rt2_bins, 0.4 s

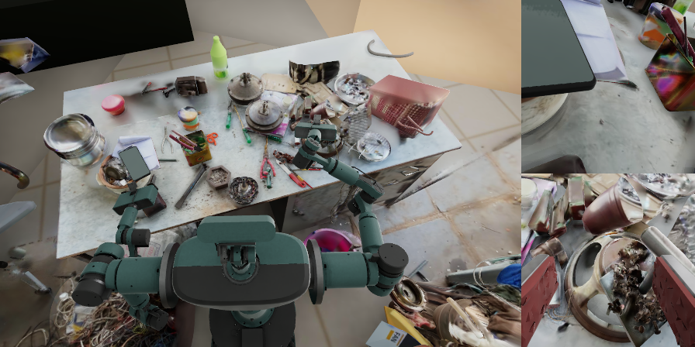R 615 -300 232, 77 -25 -59, -22 -97 12, 45. L 407 422 152, 93 2 -36, 13 -95 29, 86. Camera -138 -47 1189, 48 -1 -88, -2 -100 0

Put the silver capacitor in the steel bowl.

0 151 149 86 123 149 134 123 128 128 128 128 128 128 0
